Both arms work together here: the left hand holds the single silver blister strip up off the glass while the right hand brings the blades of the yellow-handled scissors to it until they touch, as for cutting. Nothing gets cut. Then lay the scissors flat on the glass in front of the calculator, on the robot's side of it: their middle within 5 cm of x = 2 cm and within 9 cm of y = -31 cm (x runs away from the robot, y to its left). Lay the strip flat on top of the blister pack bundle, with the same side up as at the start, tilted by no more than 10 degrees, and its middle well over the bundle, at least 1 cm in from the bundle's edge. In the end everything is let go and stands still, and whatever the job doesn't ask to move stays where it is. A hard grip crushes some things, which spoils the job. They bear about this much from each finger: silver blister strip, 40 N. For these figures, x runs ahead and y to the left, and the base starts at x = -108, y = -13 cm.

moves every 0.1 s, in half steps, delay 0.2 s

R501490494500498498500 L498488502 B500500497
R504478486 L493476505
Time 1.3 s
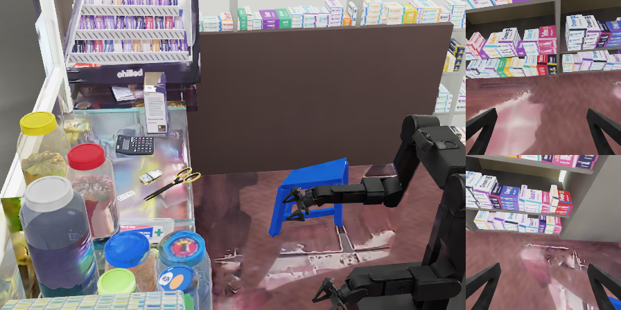C534 R558891718415552502493485599099e675868734 L576895581418555484488512599099e693869587

R503446472500494498500 L487448509
R503426456500490496500 L483428510502502502500
R498396443502486498491 L475394511504502504493
R497380437500484498491 L469374511503502506493
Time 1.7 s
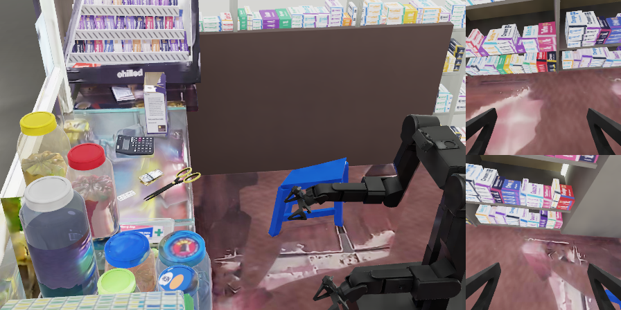C534 R561887715419559500489485598099e674868734 L577891582421559484489512599100e692869587

R497370431498484500490 L469364511501502508493
R499374434500484498495 L471368509501502508500
R501376432500484498492 L473370509503502508493
R502378430498484498495 L475370507501500506495
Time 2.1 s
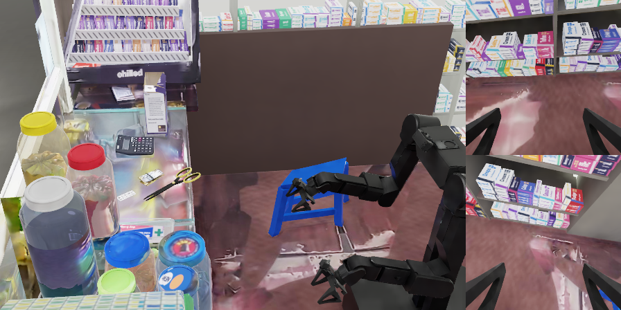C534 R562869705424565495479484597086e667867733 L573872584421560485489510599090e685868586

R504380426496482496492 L475370507501500506494
R504382426498484496495 L473370511501502506500
R504382428498484496492 L475374511501502506494
R508384424496482496495 L475374511501502506495
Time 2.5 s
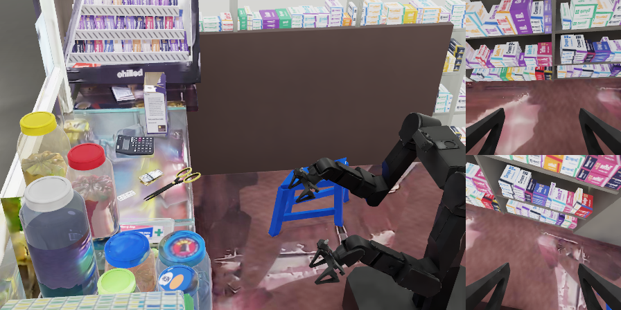C534 R563848694431571488469485594076e650859732 L569849585422561486489508599081e672864585

R507392471525482497492e317216685 L476376514504502504493
R505390468521482496495e359236589 L477376512
R511390439514478498492 L476376518501504506494
R517406431507480493495 L478380520502504504500
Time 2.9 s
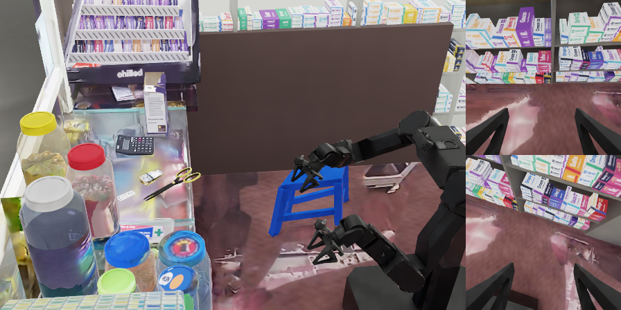C534 R563826681438576480459491591066e622825753 L566826585423562487488507599072e656853579

R513406437505484490492e451350469 L489386475476496496494e451232272
R509396435505484492495e460354460 L484376484484498500500e454266381
R503390436505486494492 L478384518492504501493
R505400436503486492494 L478400514494502499496
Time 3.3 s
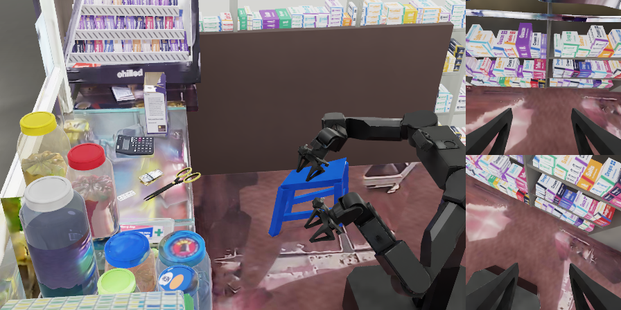C534 R567803667449582475445491583054e607787751 L562798588421561491488501599063e642813548

R503404440503488490492 L478400502496498498494
R503400440503488490495e499384450 L477388493498496500500e488362497
R500396440503488490492 L477382489498494502493
R498398441503490492495 L477388491500494500500
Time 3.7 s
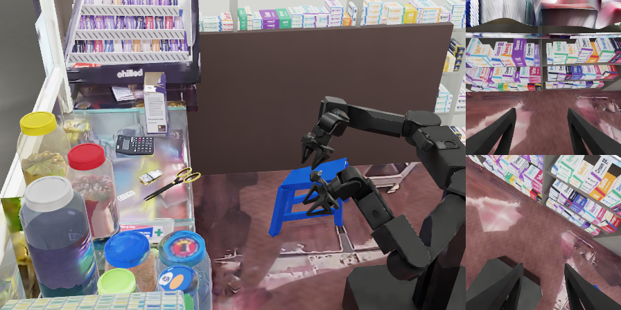C534 R569783655460587470436496576044e605764741 L558778594422563494493500600054e636785545

R500416446501492490494 L478410498502498498495
R499426456503494492500e523414452 L480420500
R497448470503496494500e522434466 L485446504e502434516
R494460479 L488460501e505442513
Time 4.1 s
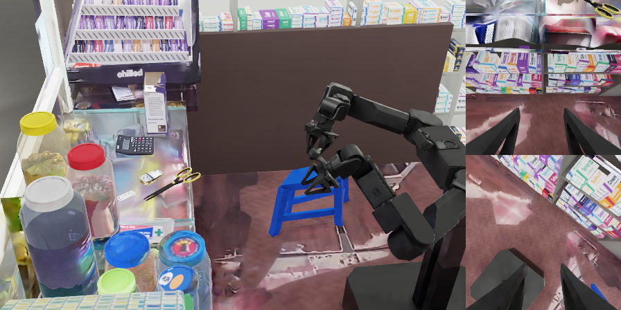C534 R571765645469590468428500570035e607746732 L555759592422563493490499600047e636766546

R499488488 L493478493
R501502490 L494494495
R505506494 L494500497
R505504494 L494500497
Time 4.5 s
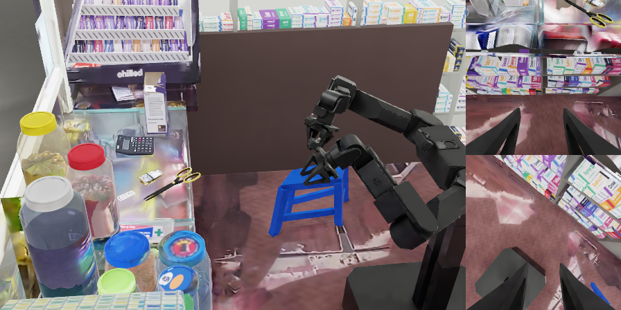C534 R570759643468589468429500571035e609739729 L555753592422563493490499600047e637759548

R505504494 L494502499
R505504492 L496502502
R505504492
R502502496
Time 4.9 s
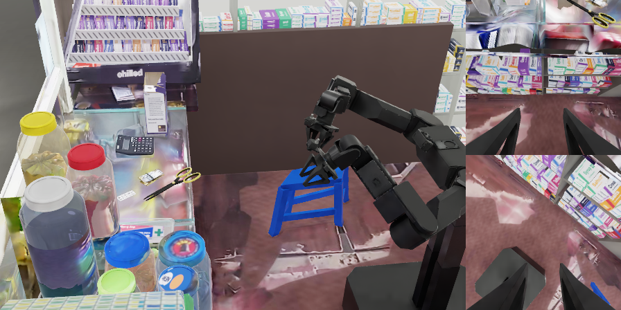C534 R570759643468589468429500570035e609739729 L554754592423563492490500599047e637759548

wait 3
B505499500
B510499500
B515498500
B518497500
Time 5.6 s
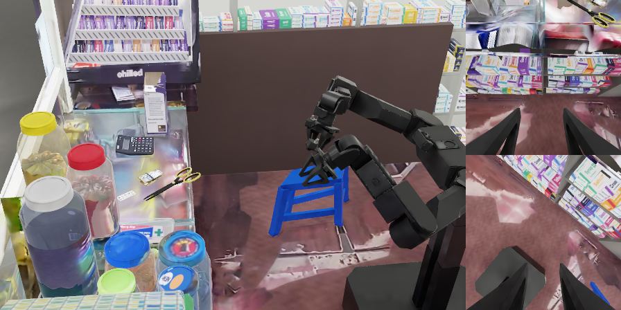C534 R570760642468589468429499570035e609739728 L554754592423563492490500599047e636759548

B519496500
B520496500
B520496500
B520496500
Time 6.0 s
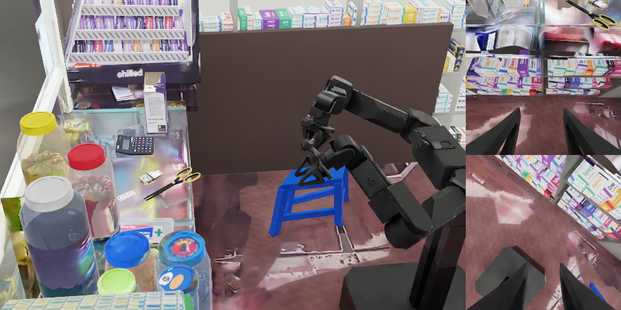C534 R566760642468589468429499570035e605739728 L550754592423563492490500599047e632759548

B520496500
B519496500
B519496500
B519495500
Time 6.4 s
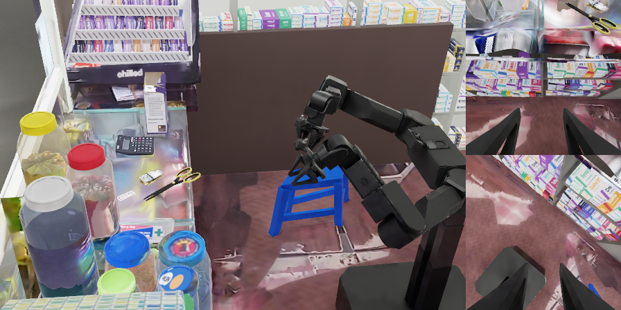C534 R561760642468589468429499570035e600739728 L545754592423563492490500599047e627759548

B520495500
B520495500
B520496500
B520496500
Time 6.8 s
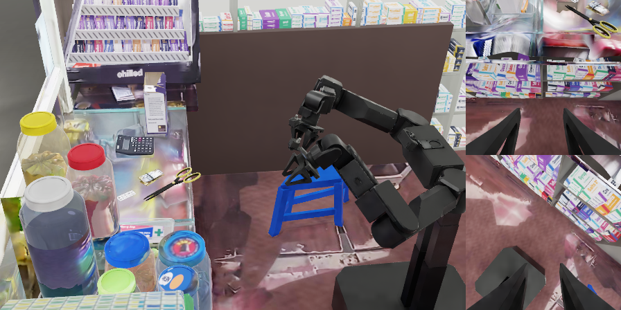C534 R556760643468589468429499570035e595739729 L539754593423563492490500599047e622759549

B520496500
B520496500
B520496500
B520496500
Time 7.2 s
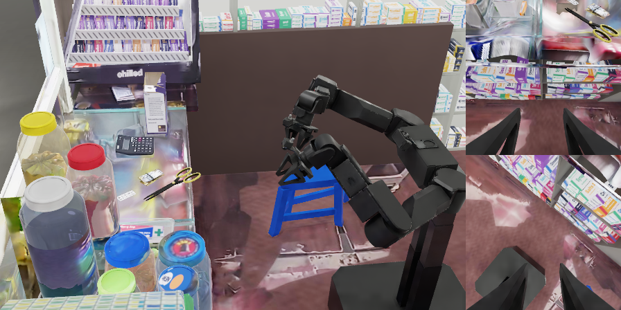C534 R551760643468589468429499570035e590739729 L535754593423563492490500599047e618759549

B519496500
B519496500
B519496500
B519495500
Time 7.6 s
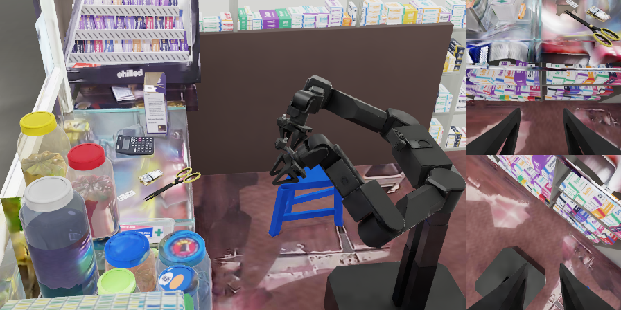C534 R546760643468589468429499570035e585739729 L530754593423563492490500599047e613759549

B520495500
B520495500
B520496500
B520496500
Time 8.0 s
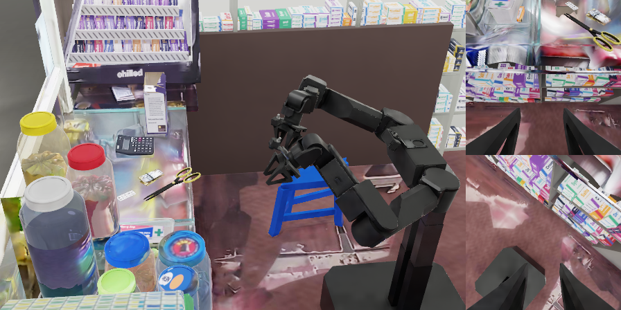C534 R541760644468589468429499570035e580739730 L525754594423563492490500599047e607759550

B520496500
B520496500
B520496500
B519496500
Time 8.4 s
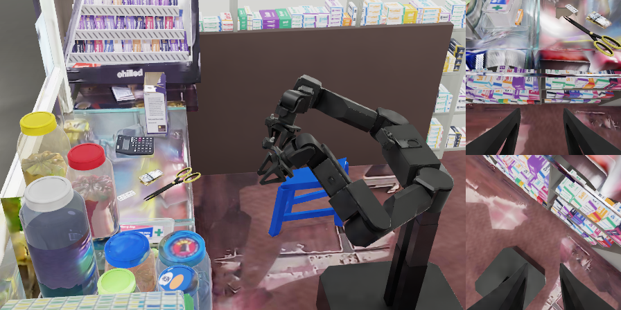C534 R537760644468589468429499570035e576739730 L520754594423563492490500599047e603759550

B519496500
B519496500
B519496500
B520496500
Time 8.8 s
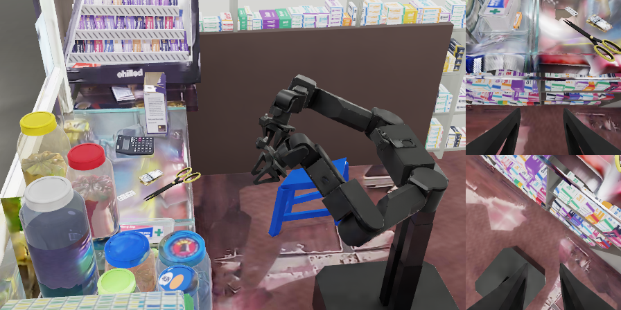C534 R532760644468589468429499570035e571739730 L516754594423563492490500599047e598759550

B520495500
B520495500
B520495500
B520496500
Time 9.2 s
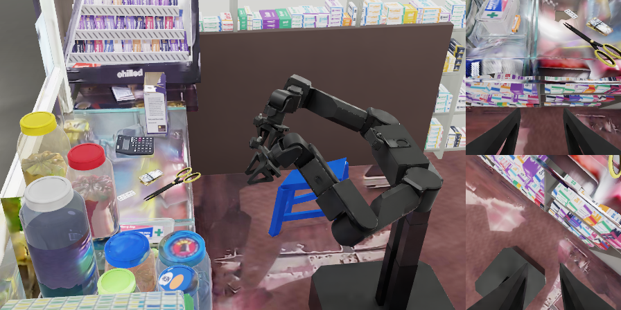C534 R527760645468589468429499570035e566739730 L511754595423563492490500599047e593759551

B520496500
B520496500
B520496500
B519496500
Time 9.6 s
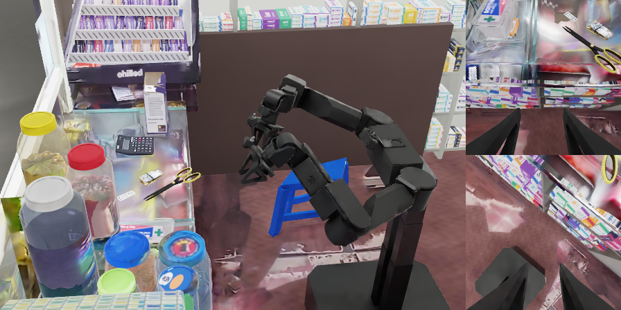C534 R522760645468589468429499570035e561739731 L506754595423563492490500599047e588759551

B519496500
B519496500
B519496500
B520496500
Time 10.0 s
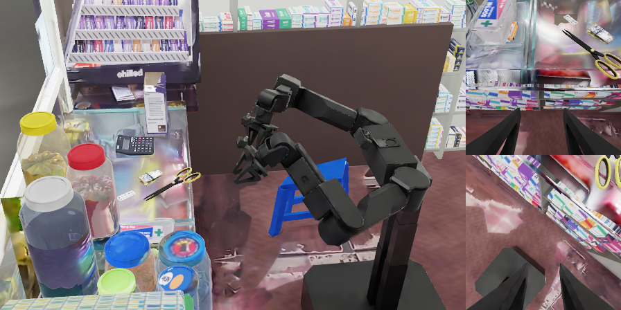C534 R517760645468589468429499570035e556739731 L501754595423563492490500599047e583759551

B520495500
B520495500
B520495500
B520496500
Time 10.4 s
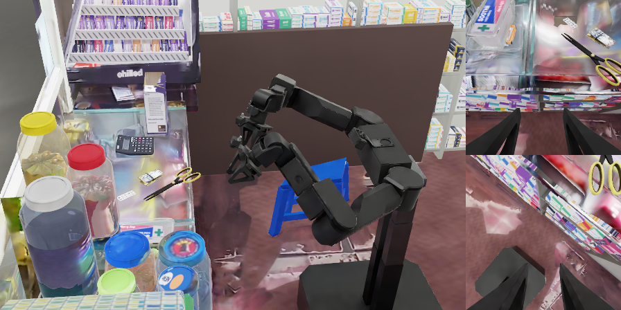C534 R512760646468589468429499570035e551739732 L496754596423563492490500599047e579759552

B520496500
B520496500
B520496500
B519496500
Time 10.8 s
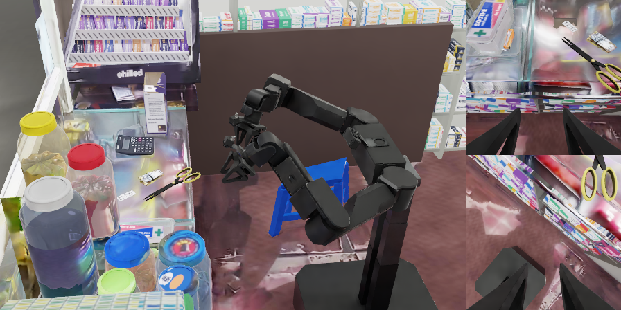C534 R507760646468589468429499570035e546739732 L491754596423563492490500599047e573759552

B519496500
B519496500
B519496500
B520496500
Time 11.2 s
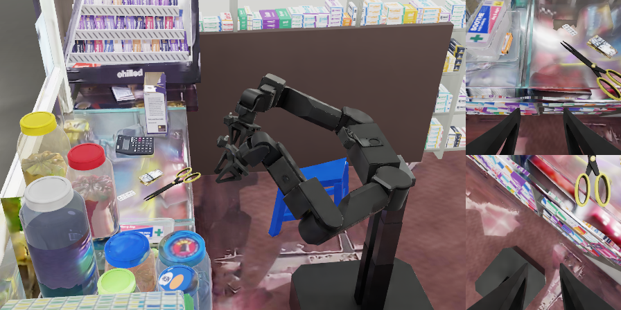C534 R503760646468589468429499570035e542739732 L486754596423563492490500599047e569759552

B520496500
B520495500
B520495500
B520495500
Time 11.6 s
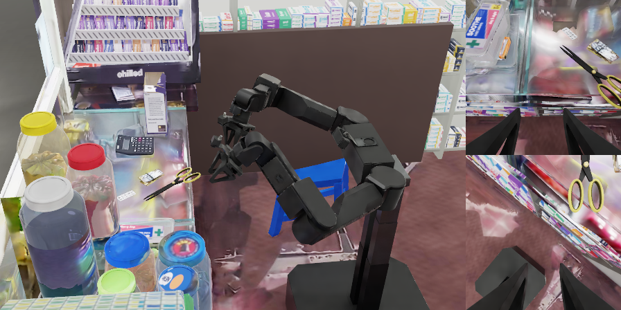C534 R498760647468589468429499570035e537739733 L482754597423563492490500599047e564759553

B520496500
B520496500
B519496500
B519496500
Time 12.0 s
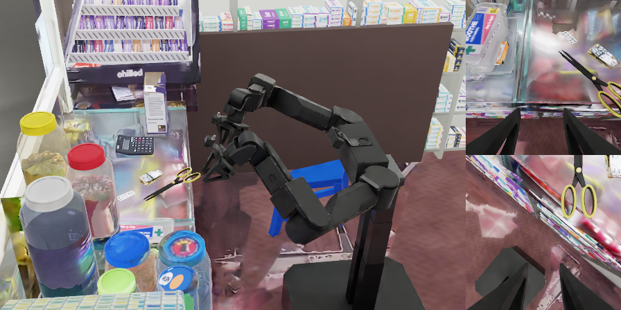C534 R493760647468589468429499570035e532739733 L477754597423563492490500599047e559759553

B519496500
B520496500
B520496500
B520496500
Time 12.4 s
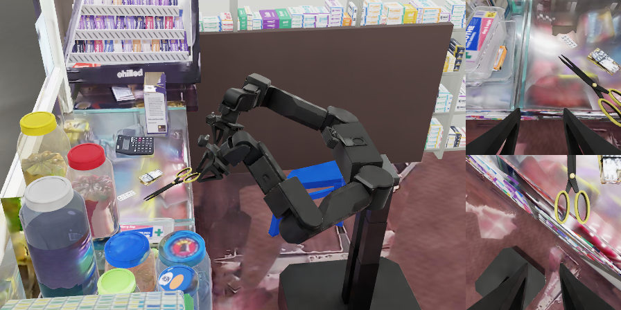C534 R488760647468589468429499570035e527739733 L472754597423563492490500599047e554759553

B520496500
B520496500
B519495500
B519495500
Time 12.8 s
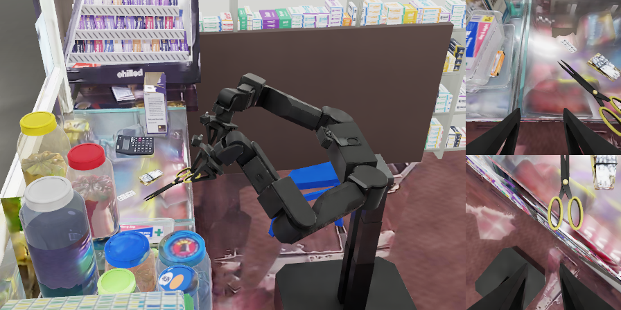C534 R482760648468589468429499570035e522739734 L466754598423563492490500599047e549759554

B519495500
B520496500
B520496500
B520496500
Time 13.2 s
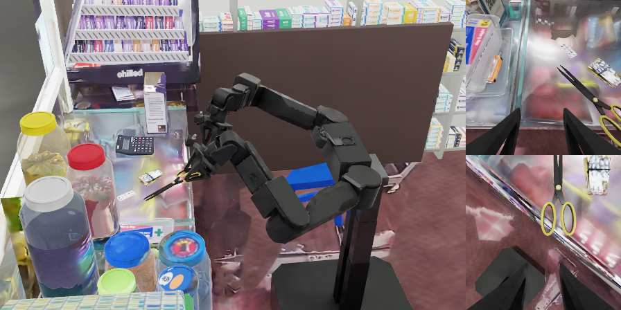C534 R478760648468589468429499570035e517739734 L462754598423563492490500599047e545759554

B520496500
B520496500
B520496500
B519496500
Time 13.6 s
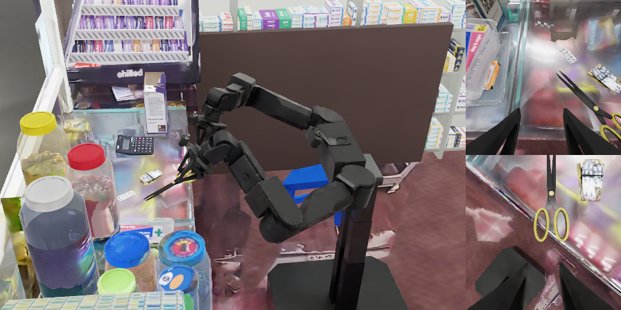C534 R473760648468589468429499570035e512739734 L457754598423563492490500599047e540759554

B519496500
B519496500
B519496500
B520496500
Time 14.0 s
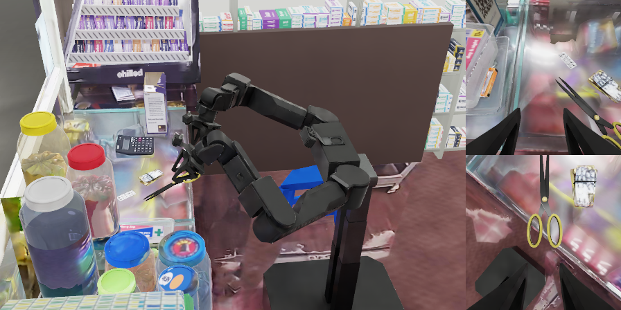C534 R468760649468589468429499570035e507739735 L452754599423563492490500599047e534759555

B520495500
B520495500
B520495500
B520496500
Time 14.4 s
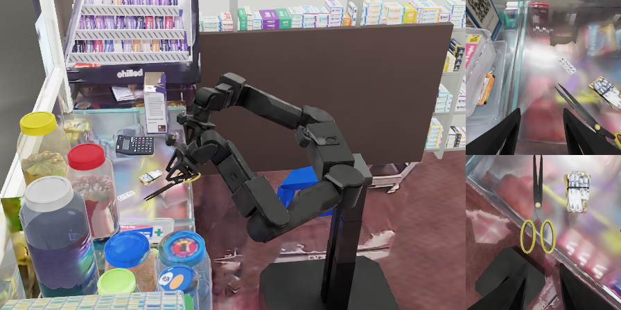C534 R463760649468589468429499570035e502739735 L447754599423563492490500599047e529759555

B520496500
B520496500
B519496500
B514497500
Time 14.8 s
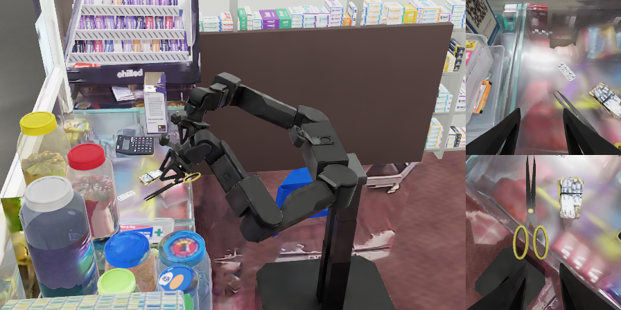C534 R458760649468589468429499570035e497739735 L442754599423563492490500599047e525759555

B510497500
B505498500
hold
hold
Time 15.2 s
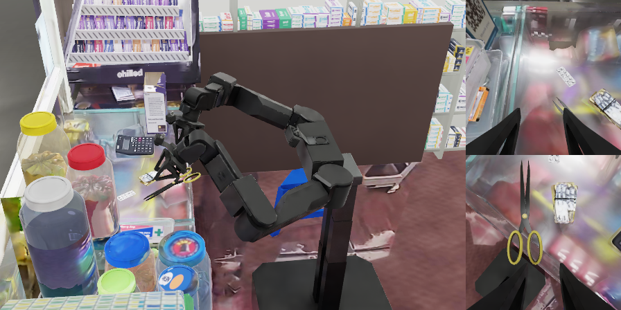C534 R455760650468589468429499570035e494739735 L439754600423563492490500599047e521759556

hold
R499506492
R496512485500498498500
R492526465
R488544446e499488456
R487558436e498486443
